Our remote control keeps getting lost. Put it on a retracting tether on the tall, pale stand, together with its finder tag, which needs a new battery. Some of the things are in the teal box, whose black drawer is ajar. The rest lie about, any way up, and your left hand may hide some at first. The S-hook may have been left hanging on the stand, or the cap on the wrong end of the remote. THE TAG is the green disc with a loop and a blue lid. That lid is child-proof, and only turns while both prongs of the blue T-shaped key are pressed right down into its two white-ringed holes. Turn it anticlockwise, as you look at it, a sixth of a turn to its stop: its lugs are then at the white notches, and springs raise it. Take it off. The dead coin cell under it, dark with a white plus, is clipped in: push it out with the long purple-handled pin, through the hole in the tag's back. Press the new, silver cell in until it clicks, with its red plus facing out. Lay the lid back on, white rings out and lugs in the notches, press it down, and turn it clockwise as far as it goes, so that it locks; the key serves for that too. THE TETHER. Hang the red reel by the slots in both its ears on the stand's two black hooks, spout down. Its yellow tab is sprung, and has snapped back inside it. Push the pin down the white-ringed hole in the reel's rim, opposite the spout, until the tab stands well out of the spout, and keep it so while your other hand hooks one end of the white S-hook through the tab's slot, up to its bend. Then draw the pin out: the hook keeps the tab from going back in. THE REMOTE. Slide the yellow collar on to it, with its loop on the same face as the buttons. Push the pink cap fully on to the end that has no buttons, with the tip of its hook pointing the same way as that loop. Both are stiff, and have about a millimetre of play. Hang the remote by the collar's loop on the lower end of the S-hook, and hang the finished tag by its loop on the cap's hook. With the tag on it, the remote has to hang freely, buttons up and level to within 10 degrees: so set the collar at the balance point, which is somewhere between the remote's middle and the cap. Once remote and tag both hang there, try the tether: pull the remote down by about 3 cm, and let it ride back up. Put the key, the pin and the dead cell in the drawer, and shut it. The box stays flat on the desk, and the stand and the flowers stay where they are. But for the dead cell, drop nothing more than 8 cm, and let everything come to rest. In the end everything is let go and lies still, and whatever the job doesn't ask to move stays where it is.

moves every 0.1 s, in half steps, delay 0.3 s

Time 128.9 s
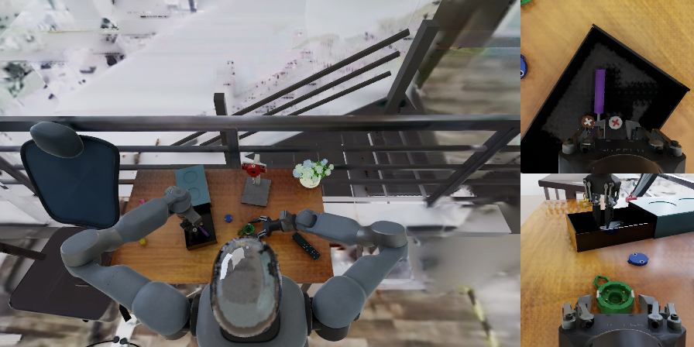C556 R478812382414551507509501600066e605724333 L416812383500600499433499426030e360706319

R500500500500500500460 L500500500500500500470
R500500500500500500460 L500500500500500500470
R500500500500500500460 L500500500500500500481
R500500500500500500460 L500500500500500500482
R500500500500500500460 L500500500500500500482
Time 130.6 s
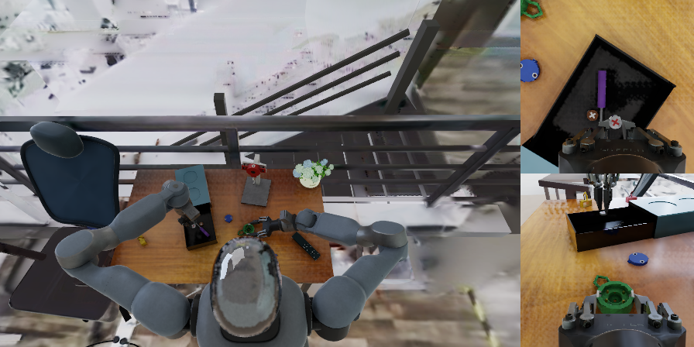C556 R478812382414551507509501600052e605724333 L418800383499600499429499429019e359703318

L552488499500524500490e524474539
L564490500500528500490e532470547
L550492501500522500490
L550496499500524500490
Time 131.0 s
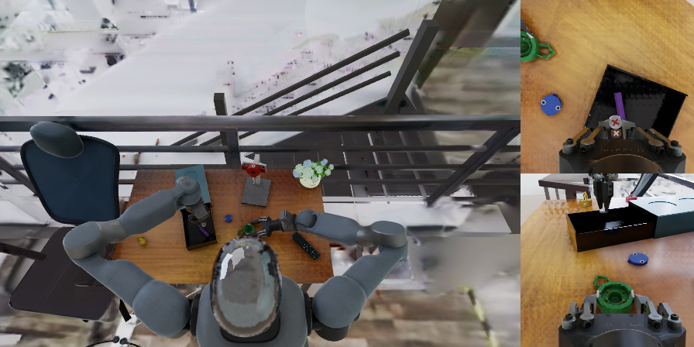C556 R478812382414551507509501600052e605724333 L430796383500600499418499443019e363702324

L562496498500530500490
L552496499500522500490e533474537
L548498501500522500490e535470536
L558500504500528500490
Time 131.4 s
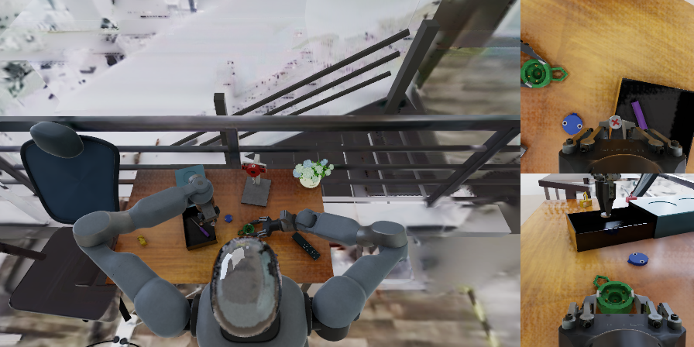C556 R478812382414551507509501600052e605724333 L443795382500600499408499461019e369698333

L550502501500522498490
L548504503500522500490
L560506502500528500490e552480541
L552504499500522500490e545474535
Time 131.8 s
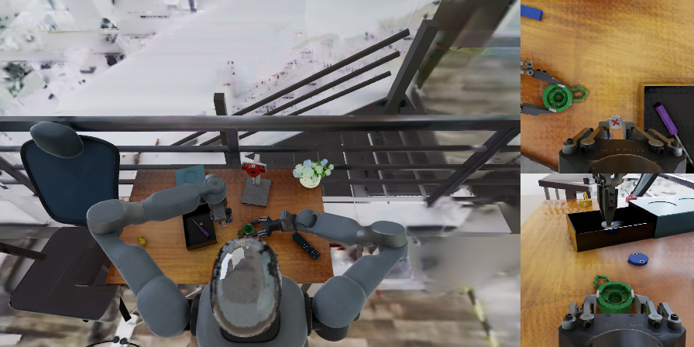C556 R478812382414551507509501600052e605724333 L454794382500600499403500477019e376695341

L544508502500522500490
L556512503500528500490
L550512501500522500490
L540512502500516500490
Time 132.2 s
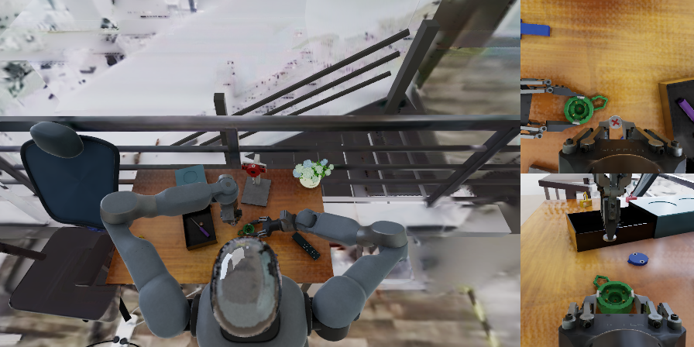C556 R478812382414551507509501600052e605724333 L465796382500600499400500495019e386693349

L536514501500516500490e538492520
L536514500500516500490e536490520
L524512502500512500490
L516508504500508500490
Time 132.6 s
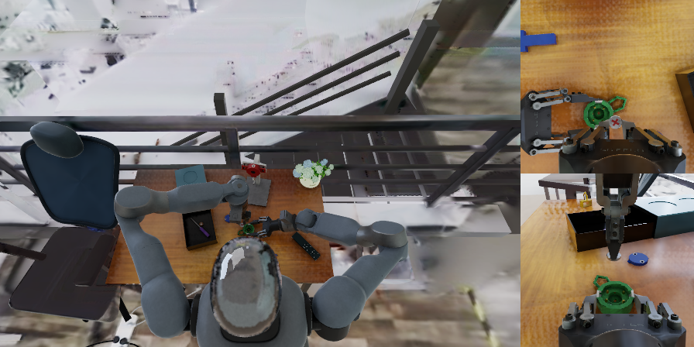C556 R478812382414551507509501600052e605724333 L475798382500600499401500511019e394693354

L506510501
L502514500
L500516500
L500514500
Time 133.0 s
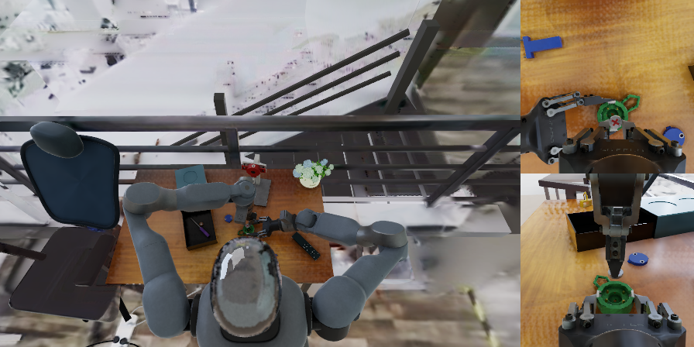C556 R478812382414551507509501600052e605724333 L480801382500600499402500519019e399693357

L500512500e506494503
L500512500e506494503
L498508502
L500504502
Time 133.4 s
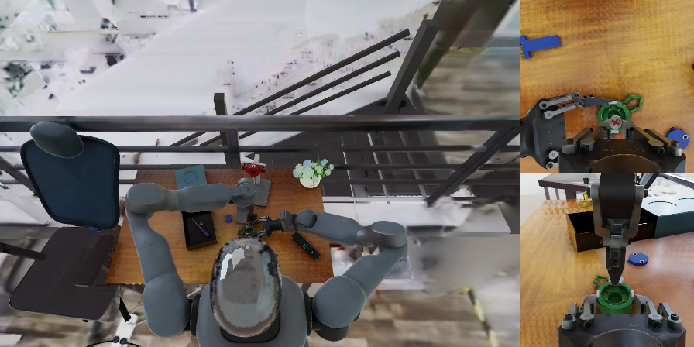C556 R478812382414551507509501600052e605724333 L481804382500600499402500519019e400694357

hold
hold
hold
hold
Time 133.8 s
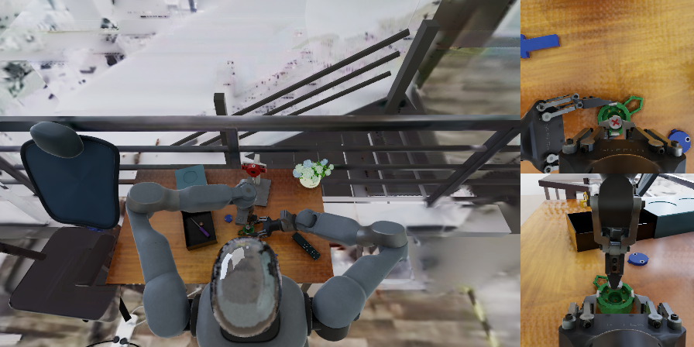C556 R478812382414551507509501600052e605724333 L481805382500600499402500519019e401694357

L500508502
L500512500
L500514498
L502512500
L500508500
L500508500
L500510500
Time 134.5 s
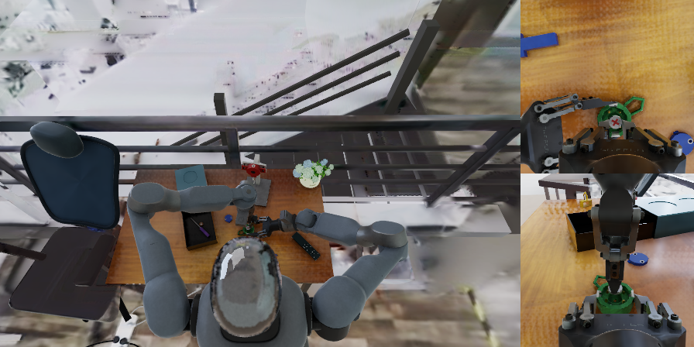C556 R478812382414551507509501600052e605724333 L481807382500600499402500519019e401695358

L500510500500500498490
L500506500
hold
hold
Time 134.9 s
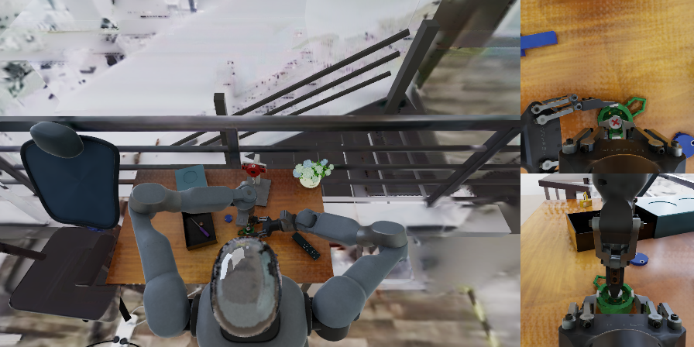C556 R478812382414551507509501600052e605724333 L481809382500600499402500519019e401696358

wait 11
L500500498
hold
L500502500
L500506500
L500506500
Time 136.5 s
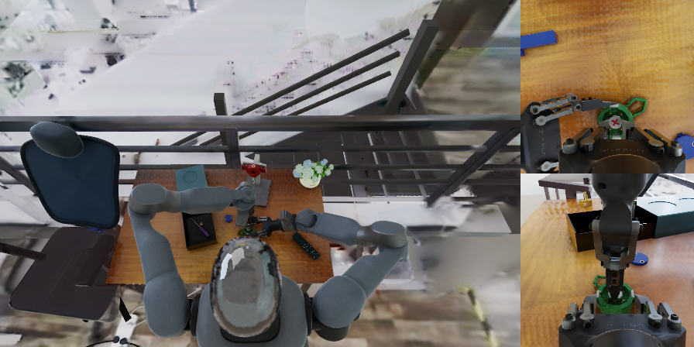C556 R478812382414551507509501600052e605724333 L481809382501600499402501519019e401697358

L500506500
L500504502
hold
hold
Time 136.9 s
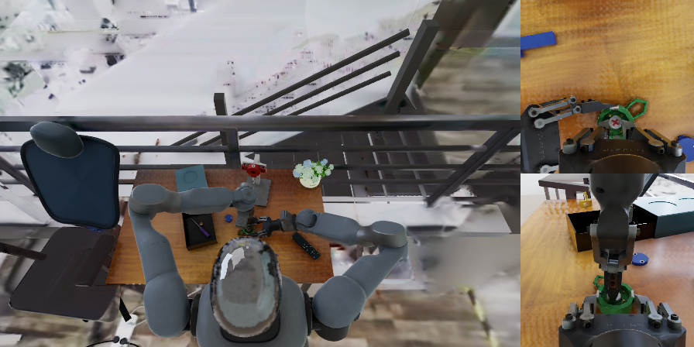C556 R478812382414551507509501600052e605724333 L481810381501600499402501519019e401697358

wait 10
L500500504
L499500506
L500500504
L500500504
hold
hold
hold
hold
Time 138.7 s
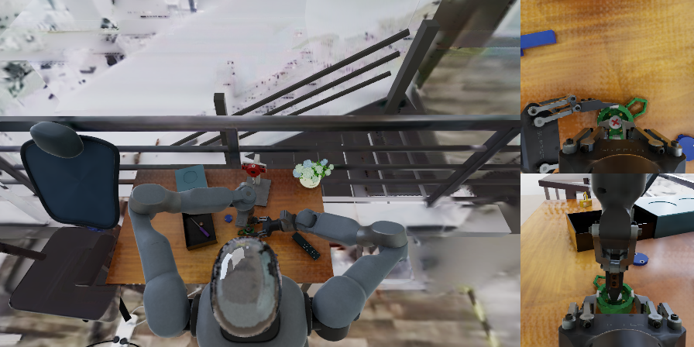C556 R478812382414551507509501600052e605724333 L481810382501600499402501519019e401697358

hold
hold
L500500500502500500514
L500500500502500500506
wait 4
L500492500
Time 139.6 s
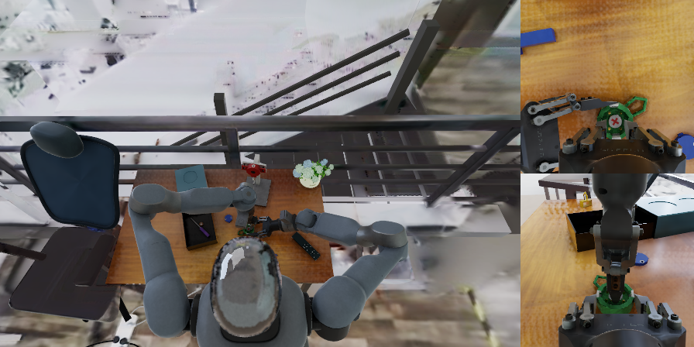C556 R478812382414551507509501600052e605724333 L481810382501600500402501519025e401697358

L500484500
L500486502
L502492502
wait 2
L500498500500500500484
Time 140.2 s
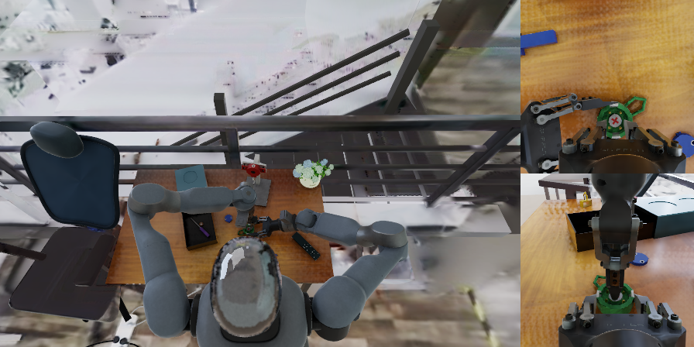C556 R478812382414551507509501600052e605724333 L481809382501600500402501519025e401696358

L500498500500500500484
L500500500500500500488
hold
hold
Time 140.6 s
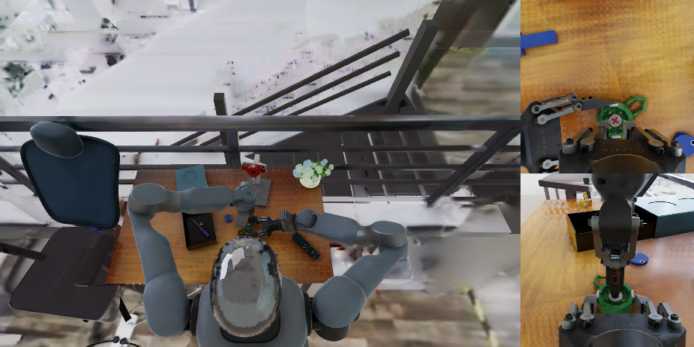C556 R478812382414551507509501600052e605724333 L481809382501600500402501519016e401696358

hold
hold
hold
L500504500
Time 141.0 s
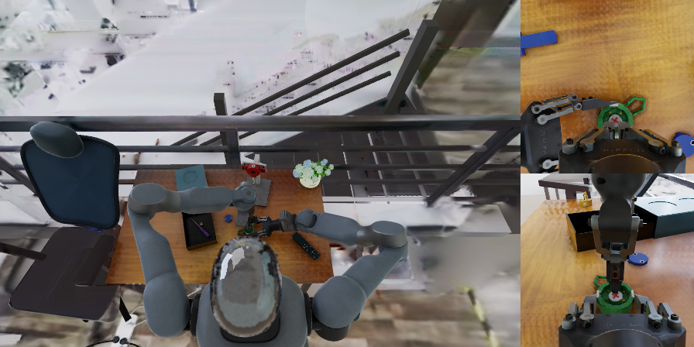C556 R478812382414551507509501600052e605724333 L481809382501600500402501519007e401696358

L500508500
L500512498
L500514498
L500514500
L500512502
L500508502
L498506502
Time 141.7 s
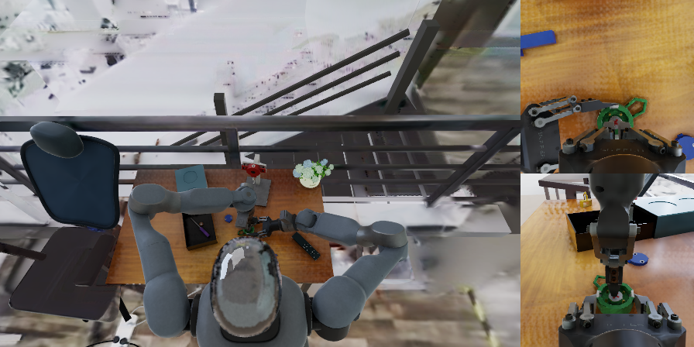C556 R478812382414551507509501600052e605724333 L481810382501600500402501519007e401697358

L498504502
L498504502
L498486502
L498468502
L500456502
L504452500
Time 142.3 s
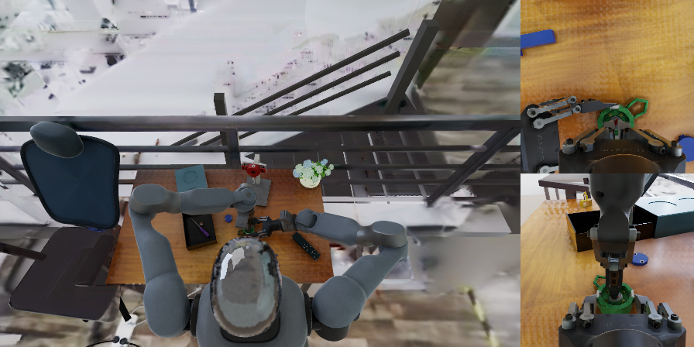C556 R478812382414551507509501600052e605724333 L481811382501600500402501519006e401697358

L502472498
L500490500
hold
hold
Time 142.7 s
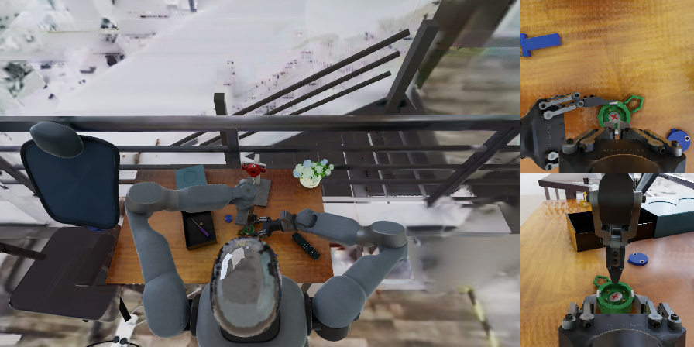C556 R478812382414551507509501600052e605724333 L481803382501600500402501518006e400694357

hold
L502510504
L501518510
L501516508
L501514510
L503514510
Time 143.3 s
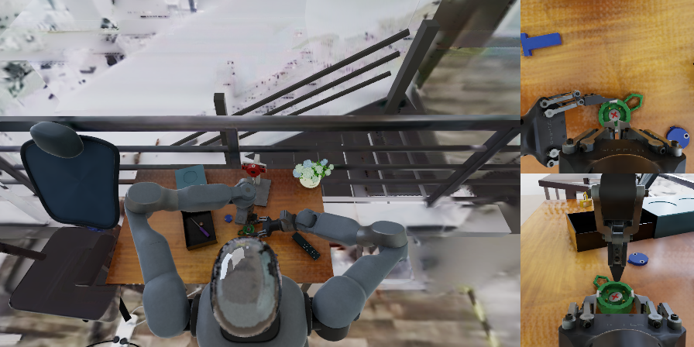C556 R478812382414551507509501600052e605724333 L481804383501600500402501519006e400693357

L501514510
L501510506
L502510504
L502512502
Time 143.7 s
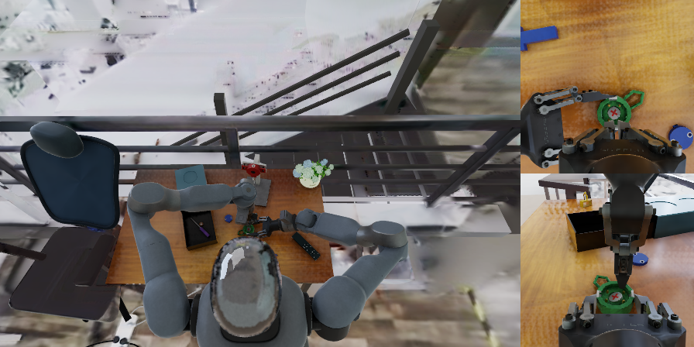C556 R478812382414551507509501600052e605724333 L481807385501600500402501519006e401695358

L502508502
L502508502
L502510502
L502510500
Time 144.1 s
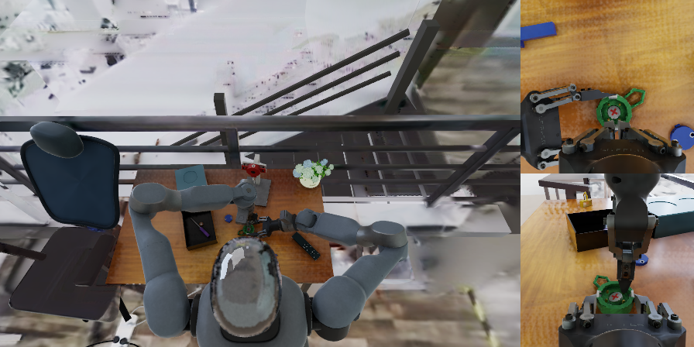C556 R478812382414551507509501600052e605724333 L481809385501600500402501519006e402696358

L502504500
hold
hold
hold
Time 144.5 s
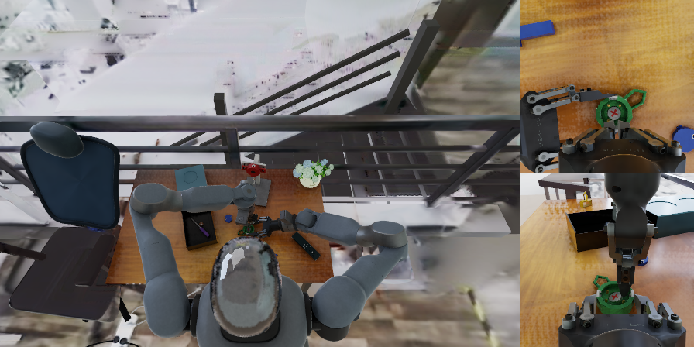C556 R478812382414551507509501600052e605724333 L481810385501600500402501519006e402697358

hold
hold
L500500498
hold
L498500496
L499500494
L499500494
L498502496
L498502496
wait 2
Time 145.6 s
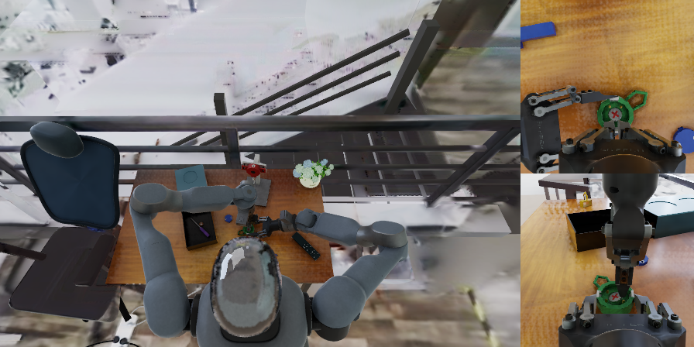C556 R478812382414551507509501600052e605724333 L481810385501600500402501519006e402697358

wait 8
L498500498
L499500494
L499502492
L501504494
L500508496
L500512498
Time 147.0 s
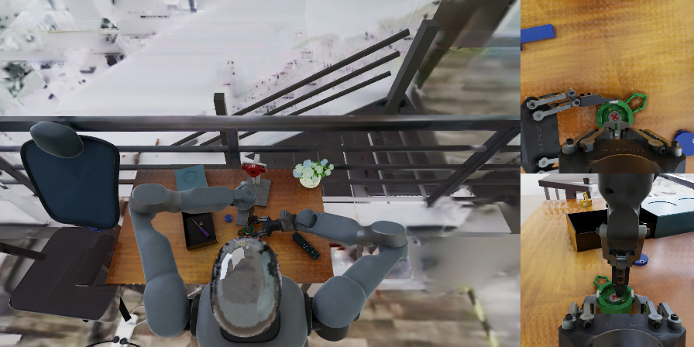C556 R478812382414551507509501600052e605724333 L481810383501600500402501519006e402697358

L500508498
hold
hold
hold
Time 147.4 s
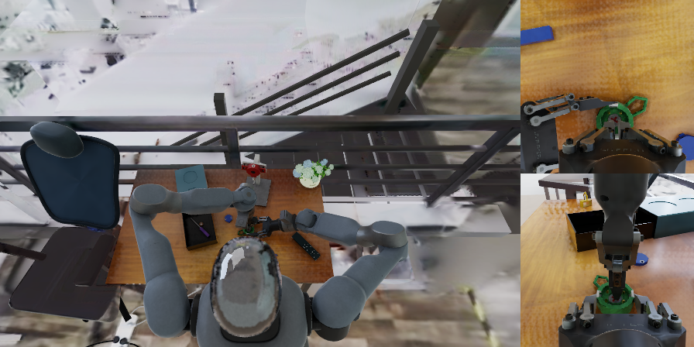C556 R478812382414551507509501600052e605724333 L481812383501600500402501519006e401698358

L500484500
L500466498
L500452500
L502450502
L502468502
L502488502
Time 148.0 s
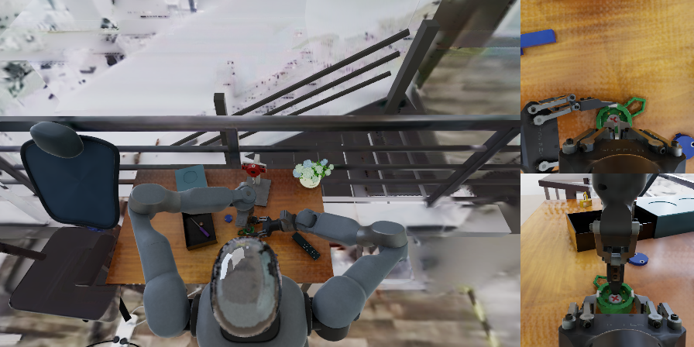C556 R478812382414551507509501600052e605724333 L480808382500600499402501518006e401696358

hold
hold
hold
hold
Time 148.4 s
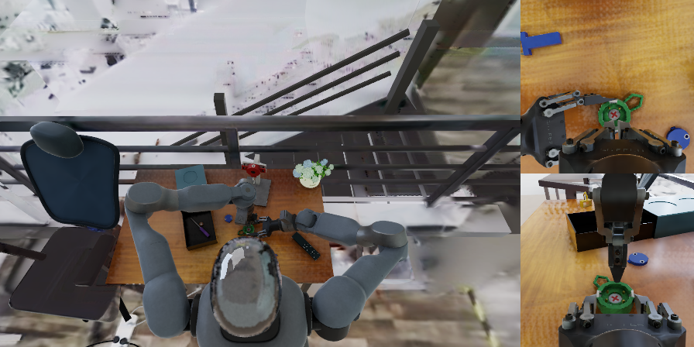C556 R478812382414551507509501600052e605724333 L481804383501600500402501518006e400693357

hold
L477484512500496500539
L453472526500490500539
L448468535500488500529
L446480535500490500510
L442490539500488500500
L444496537500488500500
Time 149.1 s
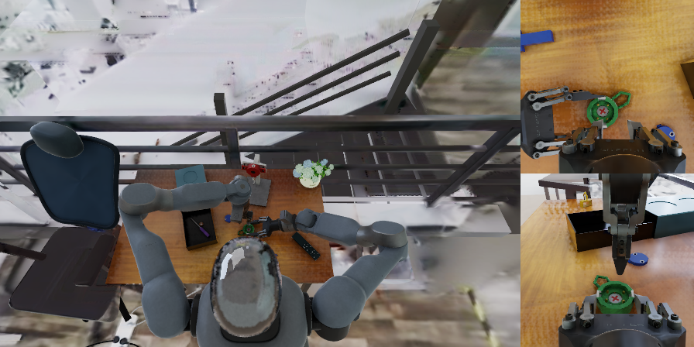C556 R478812382414551507509501600052e605724333 L475800385501600499401501515039e396692355

L468498523500492500500
L474506518500494500500
L474510518500494500500
L470512519500492502500
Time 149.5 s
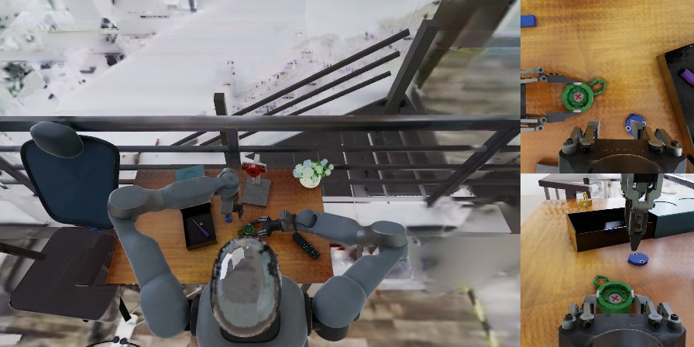C556 R478812382414551507509501600052e605724333 L465798391501600499400501508044e390690351

L479512514
L483510510
L485508509500496500500
L487506509
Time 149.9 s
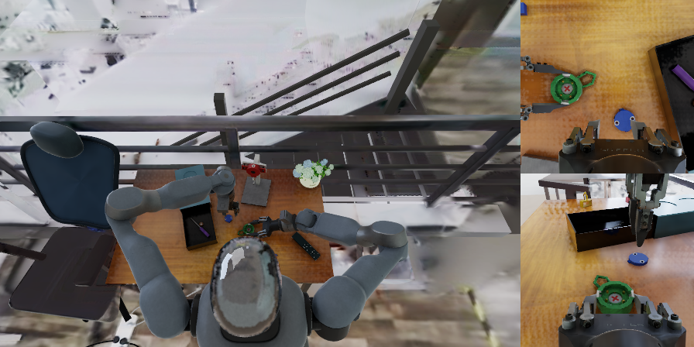C556 R478812382414551507509501600052e605724333 L460800394500600499400500504044e388691350

L487506509
L487506509500496500500
L487506509
L491504507
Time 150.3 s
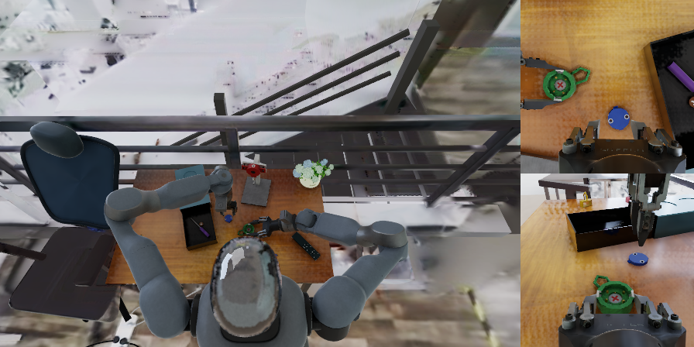C556 R478812382414551507509501600052e605724333 L457801395500600499400500503044e387692350

L496504504
hold
hold
hold
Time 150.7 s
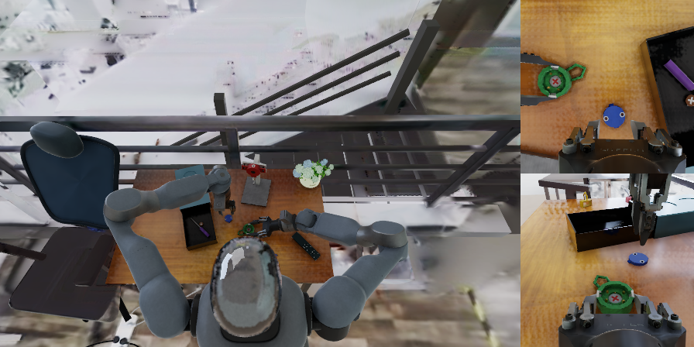C556 R478812382414551507509501600052e605724333 L456802397500600498400500501044e387692349

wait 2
L500516502
L500528502502500500500
L500530500
L502524500
L502520502
L500516500
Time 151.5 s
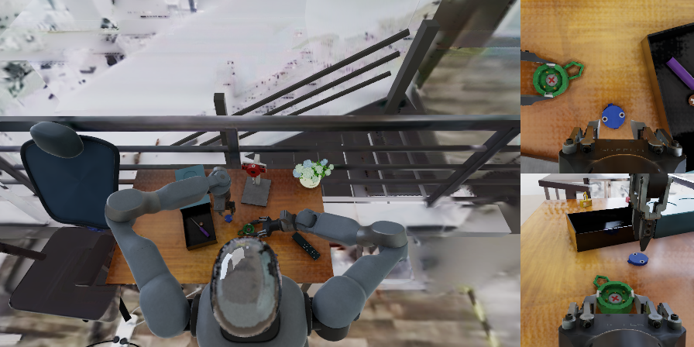C556 R478812382414551507509501600052e605724333 L455806397500600499400500501044e387694350

L500510500
L502510500
L502510502
L502512500
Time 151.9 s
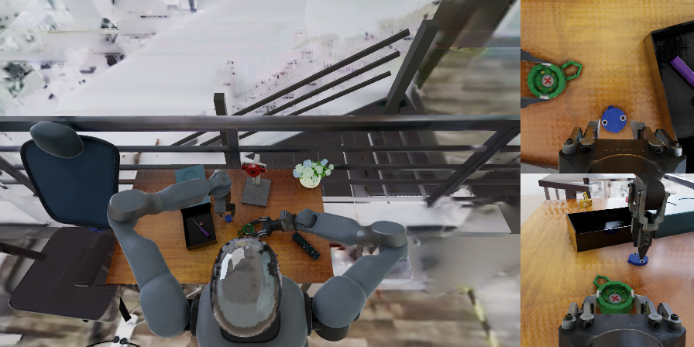C556 R478812382414551507509501600052e605724333 L455809397500600499400500501044e388696350

L500512500
L500508500
hold
hold
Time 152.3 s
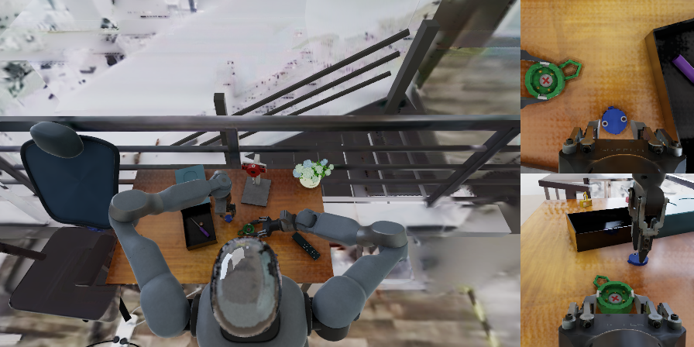C556 R478812382414551507509501600052e605724333 L455811397500600499400500501044e388697351

hold
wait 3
L502500500500500500460
L500500500500500500460
L500500500500500500463
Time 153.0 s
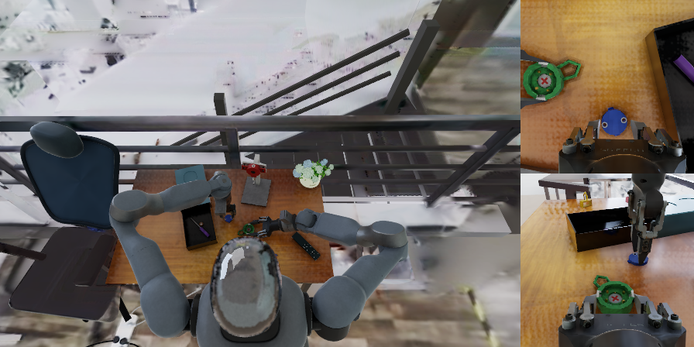C556 R478812382414551507509501600052e605724333 L455812397500600499400500501044e388697351

L500500500500500500463
L500500500500500500463
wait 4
L502466498
L506434497500502500490
L532440485502514500490
L553466469502522500490
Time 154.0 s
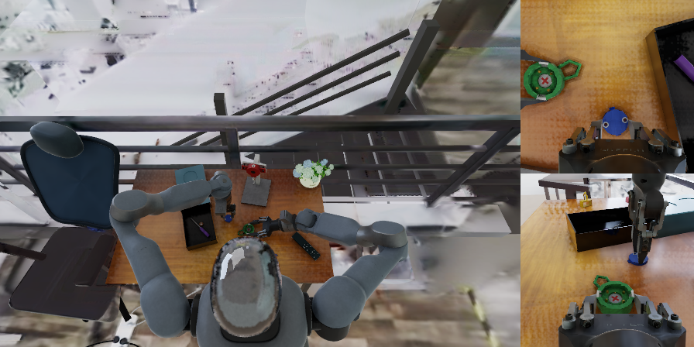C556 R478812382414551507509501600052e605724333 L455811397500600499400500501037e388697351

L558484459500524500490
L558482463500524500490
L560484464500524500490
L558486463500524500490e527502515
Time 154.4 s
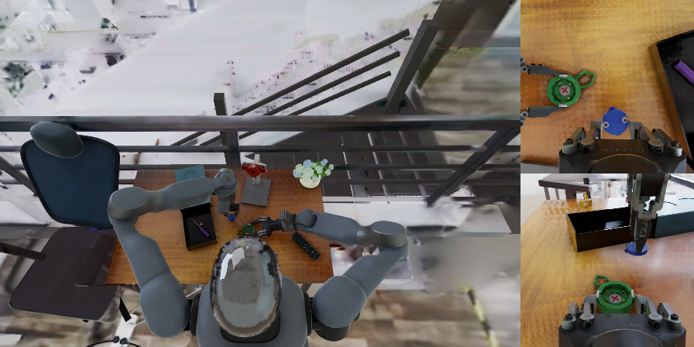C556 R478812382414551507509501600052e605724333 L462803393500600500400500510037e390692351

L545492470500520500490
L539498474498516500490
L532502477498514500490
L526500482500512500490
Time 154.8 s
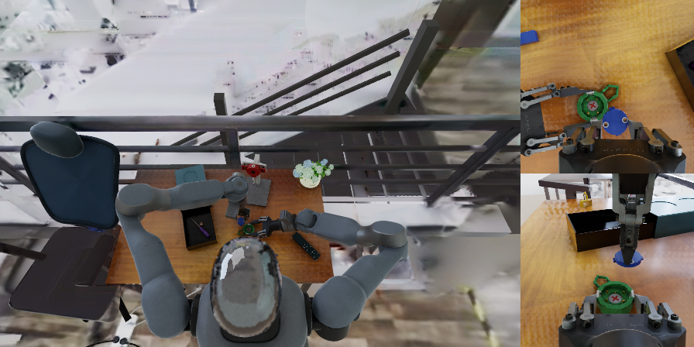C556 R478812382414551507509501600052e605724333 L474800387500600500403499525037e395691354

L517500486500508500490
L511506491
L503512494
L500514496
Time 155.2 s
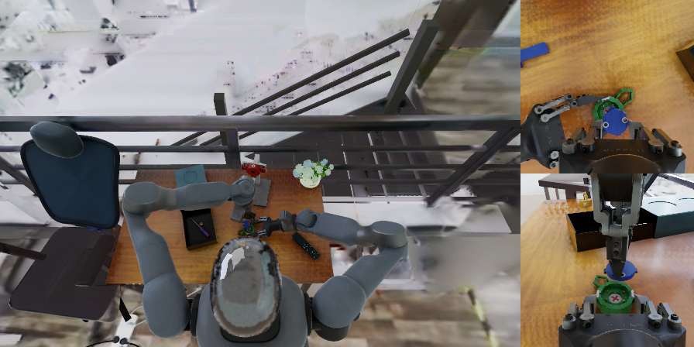C556 R478812382414551507509501600052e605724333 L479800383499600500406499533037e399692356

L500514498e506492503
L500512500e508490503
L498510502
L498508502
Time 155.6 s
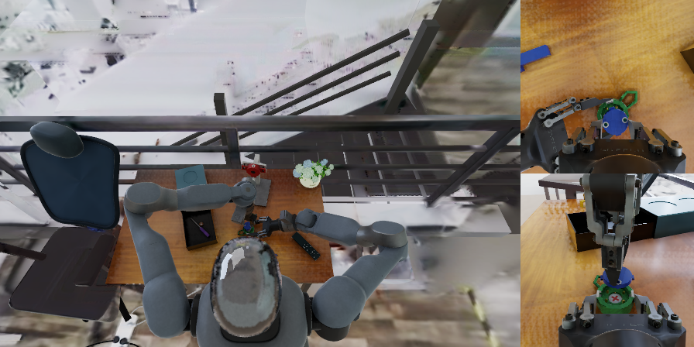C556 R478812382414551507509501600052e605724333 L481802382500600500406500535037e400693357

L500504500
hold
hold
hold
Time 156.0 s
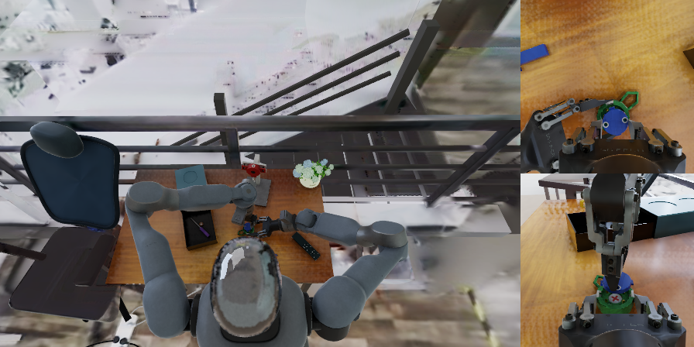C556 R478812382414551507509501600052e605724333 L480804382500600500406500535037e401693357

hold
L500506498
L500510498502500500490
L500514496
L503512494502502498490
L503512494
L501512494e506494503
L498508496e506490503
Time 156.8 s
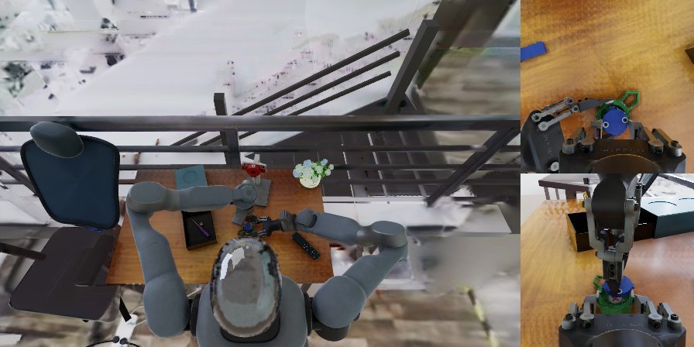C556 R478812382414551507509501600052e605724333 L480805383500600501406499534037e401693358

hold
hold
hold
hold
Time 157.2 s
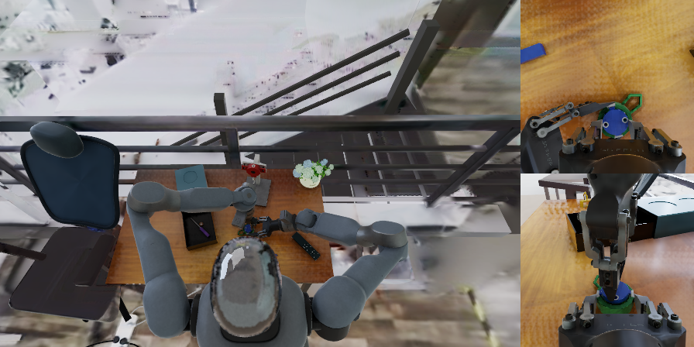C556 R478812382414551507509501600052e605724333 L481808382500600501406500535037e402693358

hold
L500498498
L502498500500500502490
hold
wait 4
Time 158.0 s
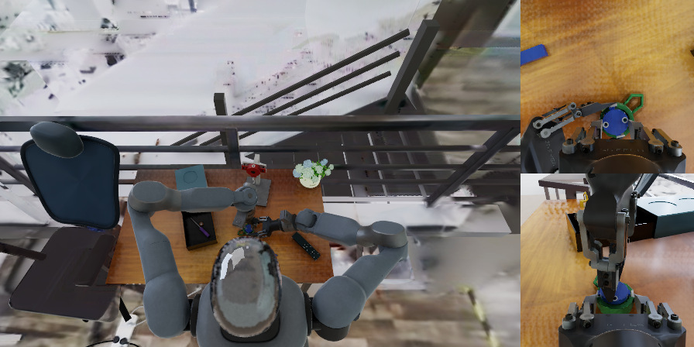C556 R478812382414551507509501600052e605724333 L481807381500600501407499536037e402693358

hold
hold
L498500500
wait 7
L500504500
L500506500
L500508500
L502510498
L502506500
Le508492503
